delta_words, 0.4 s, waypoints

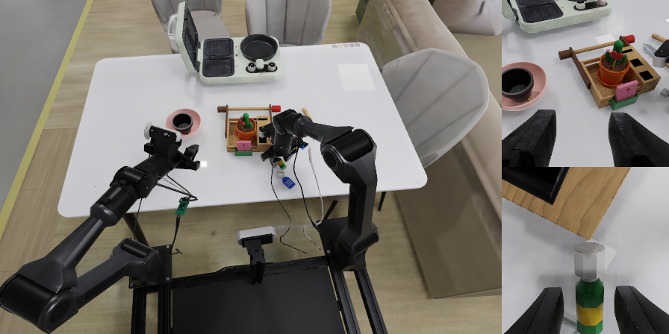R 99 865 520, 0 100 -1, 88 1 48, 34. L -185 657 444, 32 52 79, 92 1 -38, 37. Camera 885, -1 87 50, 100 1 0

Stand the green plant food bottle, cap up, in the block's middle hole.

R left 2 down 8 away 2 tipaway 0 close 1 L up 1 near 1 tipaway 0 close 1
